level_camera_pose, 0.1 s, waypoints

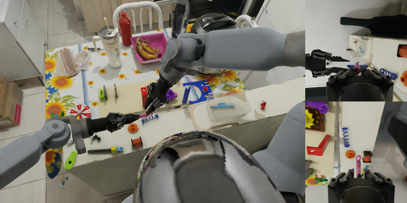R -20 688 388, -41 89 -20, 35 -5 -94, 24. L -62 711 367, 92 22 33, -19 97 -12, 15. Camera 1019, 0 85 53, 100 0 0
R495672347459589480535495406024 L485678342592522533481597488015

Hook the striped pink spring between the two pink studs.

R492677346458589481535496406025 L485678342592522532481597488000
